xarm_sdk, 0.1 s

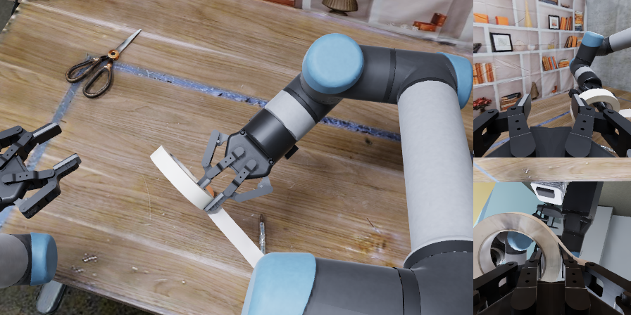R 456 115 207, -81 51 -30, -44 -86 -26, 21. L 429 324 295, 79 -62 1, -62 -79 -1, 52. Camera 121 -35 1043, 44 13 -89, 29 -96 0
right.set_servo_cartesian([456.3, 114.8, 207.3, -138.8, 66.3, 11.7])
right.set_gripper_position(208)
left.set_servo_cartesian([428.8, 324.5, 295.5, -35.2, -89.5, 177.2])
left.set_gripper_position(523)

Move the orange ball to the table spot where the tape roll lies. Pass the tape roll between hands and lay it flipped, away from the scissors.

right.set_servo_cartesian([474.0, 71.5, 169.4, -144.9, 54.5, 9.3])
right.set_gripper_position(1)
left.set_servo_cartesian([428.7, 324.4, 295.4, -32.0, -89.5, 173.9])
